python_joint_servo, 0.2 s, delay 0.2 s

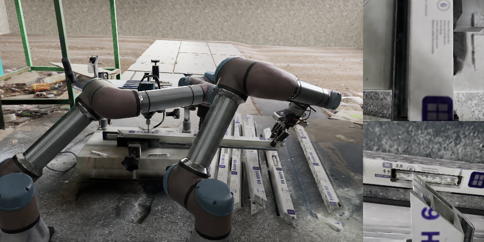R joints 41 -57 74 -86 -73 -142, 554 -629 145, -1 47 -88, -100 -1 1, 41. L joints 32 -37 39 -85 -86 32, 556 -285 157, 0 13 -99, 100 0 1, 42. Camera -765 -224 772, 93 2 -37, 3 -100 1
right.servo_j([0.715, -0.993, 1.299, -1.494, -1.274, -2.484])
right.gripper.move(0.041)
left.servo_j([0.567, -0.654, 0.675, -1.478, -1.494, 0.566])
left.gripper.move(0.042)

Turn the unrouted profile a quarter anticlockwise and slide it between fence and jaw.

right.servo_j([0.732, -1.021, 1.345, -1.512, -1.255, -2.465])
right.gripper.move(0.001)
left.servo_j([0.562, -0.625, 0.623, -1.364, -1.443, 0.553])
left.gripper.move(0.002)
